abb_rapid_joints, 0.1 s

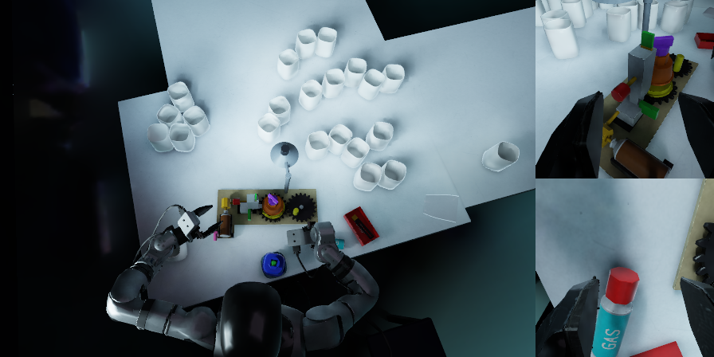R joints -35 -47 33 -22 -38 42 92, 251 -159 62, 9 8 -99, 99 11 10, 55. L joints -89 93 -123 -9 -83 -35 -26, 303 140 173, 57 -78 -25, -81 -58 0, 52. Camera 77 -22 1150, 33 0 -94, -1 -100 0
T_ROB_R: MoveAbsJ [-35.1,-47.1,32.6,-22.4,-38.1,42.4,92.1], vmax, fine, tool0;
T_ROB_R: g_MoveTo 55.5;
T_ROB_L: MoveAbsJ [-88.8,93.4,-123.0,-8.9,-83.2,-35.4,-26.0], vmax, fine, tool0;
T_ROB_L: g_MoveTo 52.1;

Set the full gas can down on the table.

T_ROB_R: MoveAbsJ [-32.8,-52.3,30.7,-19.3,-34.1,45.4,91.1], vmax, fine, tool0;
T_ROB_R: g_MoveTo 55.7;
T_ROB_L: g_MoveTo 51.8;
